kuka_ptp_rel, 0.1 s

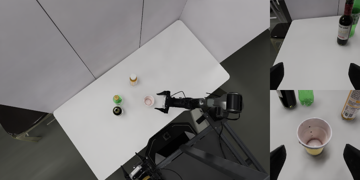R joints 46 97 -36 5 -19 -6, 290 -21 119, 57 57 -59, 70 -71 0, 89. L joints -1 1 -27 9 61 0, 114 334 253, 85 14 -51, 7 -99 -15, 99. Camera 257 195 1397, 14 -11 -98, -60 -80 0

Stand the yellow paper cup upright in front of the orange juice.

R: PTP_REL {A1 0.01, A2 0.06, A3 -0.03, A4 0.04, A5 0.01, A6 -0.03}
R: GRIP(89.5)
